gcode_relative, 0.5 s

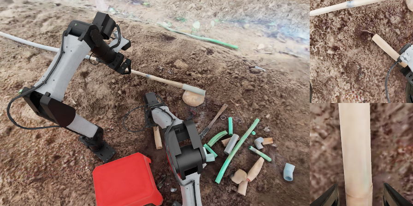R 276 120 374, 25 20 -95, 71 -70 4, 48. L 272 308 669, 44 -2 -90, 2 -100 3, 98. Camera -76 -145 1186, 45 35 -82, 61 -80 0

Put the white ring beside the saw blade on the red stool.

T1 G91 G1 X17.9 Y-6.4 Z84.8 A9.5 B-4.8 C-5.6 S47.7
